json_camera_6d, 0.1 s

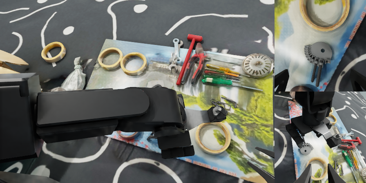R 187 104 277, -53 -30 80, 47 -88 -1, 22. L 99 98 458, 33 38 86, 8 90 -43, 87. Camera 554, -15 -47 -87
{"right": {"position": [0.187, 0.104, 0.277], "rotation": [-0.707, -0.369, -0.603, 0.473, -0.881, -0.014], "gripper": 0.022}, "left": {"position": [0.099, 0.098, 0.458], "rotation": [0.941, -0.214, -0.263, 0.084, 0.898, -0.432], "gripper": 0.087}}

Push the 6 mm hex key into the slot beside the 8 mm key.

{"right": {"position": [0.187, 0.103, 0.277], "rotation": [-0.706, -0.369, -0.604, 0.473, -0.881, -0.015], "gripper": 0.023}, "left": {"position": [0.100, 0.091, 0.457], "rotation": [0.939, -0.217, -0.269, 0.085, 0.899, -0.429], "gripper": 0.088}}
